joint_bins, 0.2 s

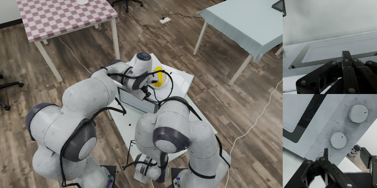R joints 47 29 28 -157 -81 77 -31, 292 -123 111, 91 -42 0, -35 -74 57, 62. L joints -43 -7 14 -130 4 123 2, 434 37 246, -1 2 -100, 57 82 1, 0. Camera -135 28 1129, 56 1 -83, 4 -100 2

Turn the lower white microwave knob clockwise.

125 125 120 127 118 132 125 180 128 128 128 128 128 128 128 0
